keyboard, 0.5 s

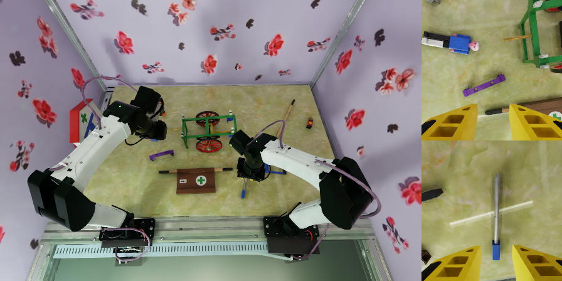R 144 778 287, -1 100 -2, 97 0 -23, 28. L -202 654 414, 6 93 36, 99 -2 -11, 29. Camera 847, 0 86 50, 100 0 0

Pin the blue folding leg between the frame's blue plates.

R> d1 f26 s2 e1 L> a1
